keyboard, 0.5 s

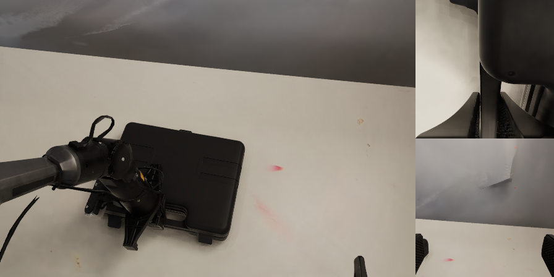R 252 500 141, 1 -2 100, 100 -1 -1, 100. L -98 704 287, 26 96 -6, 21 1 98, 13. Camera 736, 0 82 57, 100 0 0

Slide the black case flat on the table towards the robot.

L> d1 r1 s9 q5 j1 x13
